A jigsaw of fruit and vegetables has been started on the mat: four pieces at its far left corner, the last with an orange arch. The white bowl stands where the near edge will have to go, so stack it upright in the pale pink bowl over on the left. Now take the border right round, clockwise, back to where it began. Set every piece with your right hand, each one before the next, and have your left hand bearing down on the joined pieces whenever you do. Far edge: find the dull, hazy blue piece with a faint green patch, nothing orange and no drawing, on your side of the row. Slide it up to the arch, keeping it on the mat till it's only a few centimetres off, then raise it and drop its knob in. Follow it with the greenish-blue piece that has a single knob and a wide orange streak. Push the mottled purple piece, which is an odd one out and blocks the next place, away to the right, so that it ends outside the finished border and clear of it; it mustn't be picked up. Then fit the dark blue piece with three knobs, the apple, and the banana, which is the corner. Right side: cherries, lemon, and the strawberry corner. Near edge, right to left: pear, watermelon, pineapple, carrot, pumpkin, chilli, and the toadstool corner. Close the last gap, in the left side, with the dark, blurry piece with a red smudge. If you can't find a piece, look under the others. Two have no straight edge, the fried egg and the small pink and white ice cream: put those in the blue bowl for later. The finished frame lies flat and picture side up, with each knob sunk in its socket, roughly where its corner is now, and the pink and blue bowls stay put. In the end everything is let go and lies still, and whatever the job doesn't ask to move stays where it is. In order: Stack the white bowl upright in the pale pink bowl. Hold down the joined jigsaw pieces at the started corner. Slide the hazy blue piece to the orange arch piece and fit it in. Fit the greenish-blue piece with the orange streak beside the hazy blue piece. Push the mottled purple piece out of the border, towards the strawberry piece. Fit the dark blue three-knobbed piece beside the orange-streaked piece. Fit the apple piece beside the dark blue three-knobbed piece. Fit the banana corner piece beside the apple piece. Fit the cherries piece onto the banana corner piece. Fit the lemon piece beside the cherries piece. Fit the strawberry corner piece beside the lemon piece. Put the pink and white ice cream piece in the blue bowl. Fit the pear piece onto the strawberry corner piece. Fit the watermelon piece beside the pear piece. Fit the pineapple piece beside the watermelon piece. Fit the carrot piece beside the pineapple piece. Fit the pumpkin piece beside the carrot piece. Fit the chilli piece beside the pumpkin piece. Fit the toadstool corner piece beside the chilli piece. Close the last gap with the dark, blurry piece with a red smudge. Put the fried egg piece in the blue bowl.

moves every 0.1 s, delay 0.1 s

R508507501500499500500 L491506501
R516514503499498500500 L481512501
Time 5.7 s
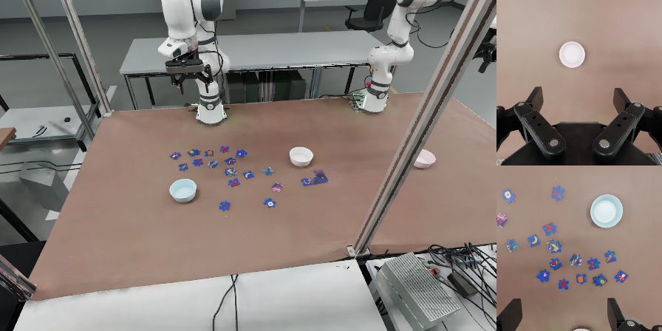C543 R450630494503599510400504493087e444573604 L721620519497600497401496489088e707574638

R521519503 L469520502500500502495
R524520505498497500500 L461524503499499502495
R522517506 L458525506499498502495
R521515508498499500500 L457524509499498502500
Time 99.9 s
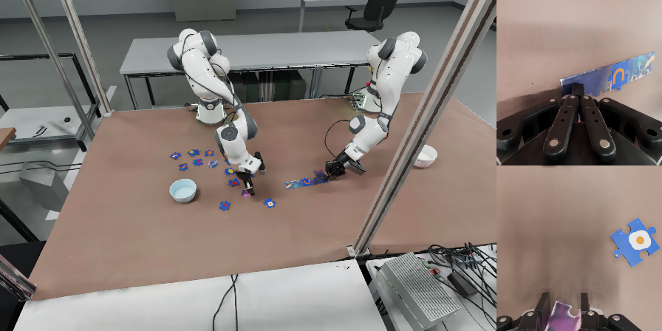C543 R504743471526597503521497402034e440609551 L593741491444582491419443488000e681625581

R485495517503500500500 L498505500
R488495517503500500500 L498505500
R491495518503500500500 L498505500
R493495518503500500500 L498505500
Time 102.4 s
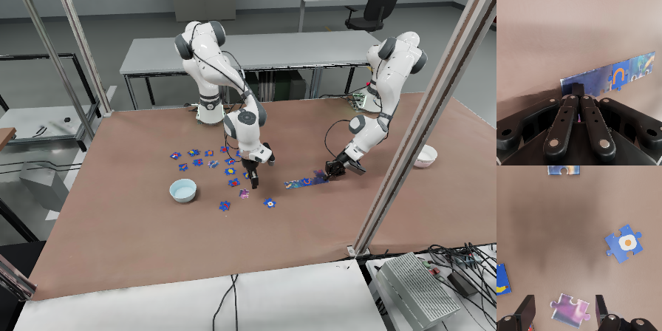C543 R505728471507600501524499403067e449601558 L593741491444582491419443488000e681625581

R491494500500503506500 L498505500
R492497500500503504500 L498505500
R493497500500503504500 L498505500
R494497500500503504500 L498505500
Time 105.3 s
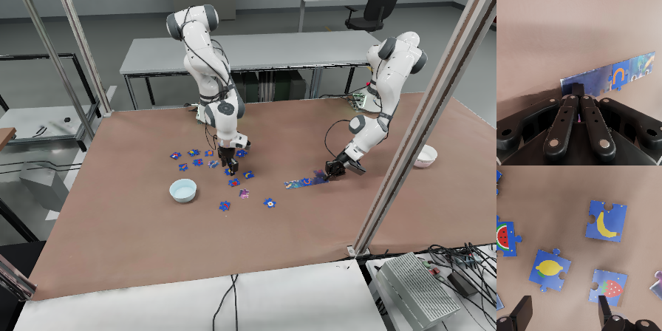C543 R474735498499600502561503420070e440587572 L593741491444582491419443488000e681625581

R468504539498482498500 L498505500
R470504538498482498500 L498505500
R473504535497484498500 L498505500
R481501526497488499500 L498505500
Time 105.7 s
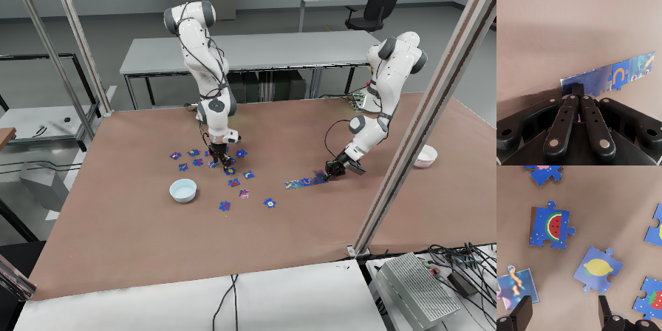C543 R464738508499600503573503431070e437584577 L593741491444582491419443488000e681625581

R485500522497490499500 L498505500
R488499518497490499500 L498505500
R489500516497491498500 L498505500
R489500514497492498500 L498505500
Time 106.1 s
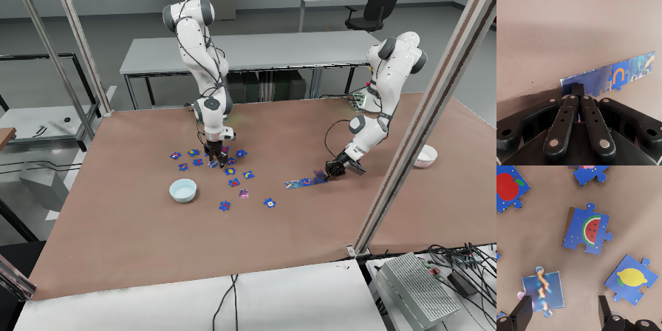C543 R459740514499600503578502438070e436582579 L593741491444582491419443488000e681625581

R490499512497493499500 L498505500
R493498509497494499500 L498505500
R494497508497495499500 L498505500
R493497508497495499500 L498505500
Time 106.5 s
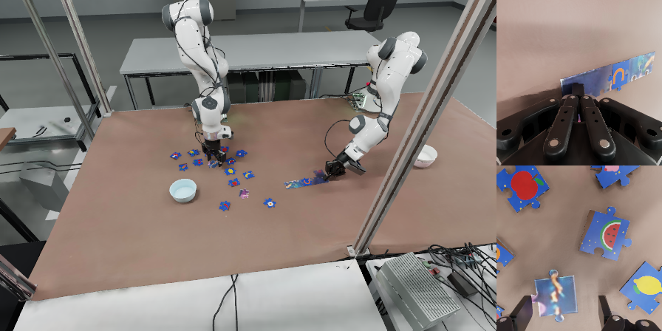C543 R457741517499600503581502441070e435582580 L593741491444582491419443488000e681625581

R491498508497494499500 L498505500
R490498509497494499500 L498505500
R492498508497495499500 L498505500
R494497506497496499500 L498505500
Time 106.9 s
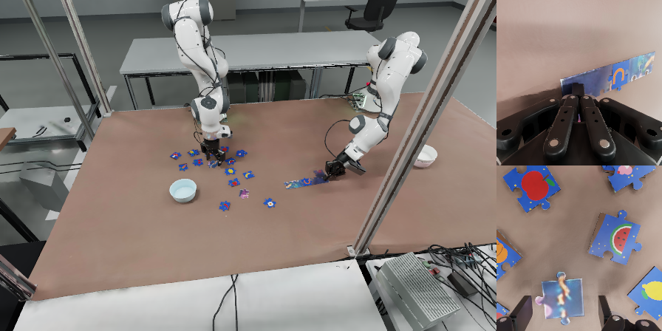C543 R456741518499600503583502444070e434582581 L593741491444582491419443488000e681625581

R496496504497497499500 L498505500
R497495502497497499500 L498505500
R497495502497497499500 L498505500
R497495502497497499500 L498505500
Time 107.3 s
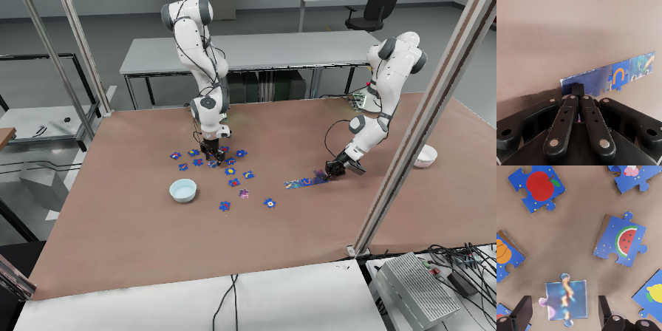C543 R455741519499600502584502445070e434582581 L593741491444582491419443488000e681625581

R497496503 L498505500
R498497502 L498505500
R500498501 L498505500
R502499500 L498505500
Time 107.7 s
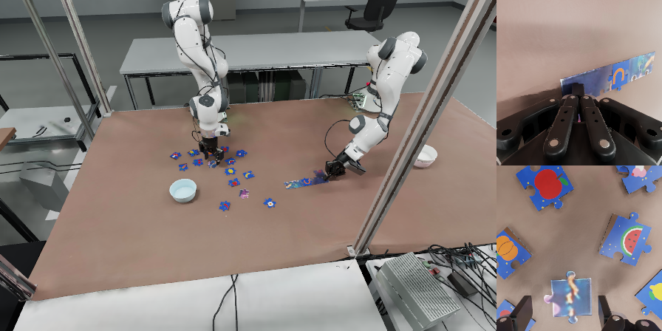C543 R453741520500600500585500447070e434581583 L593741491444582491419443488000e681625581

R503500499 L498505500
R502501499 L498505500
L498505500
L498505500
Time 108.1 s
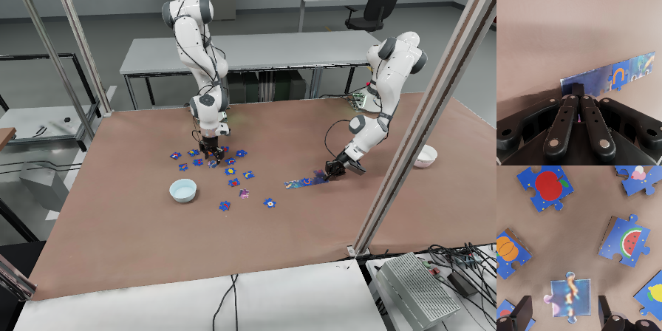C543 R454740520500600500585500447070e434581583 L593741491444582491419443488000e681625581

L498505500
R501503499 L498505500
R500504499 L498505500
R500506499 L498505500
R500508499 L498505500
R500510499 L498505500
R500512499 L498505500
R502513500 L498505500
R504513500 L498505500
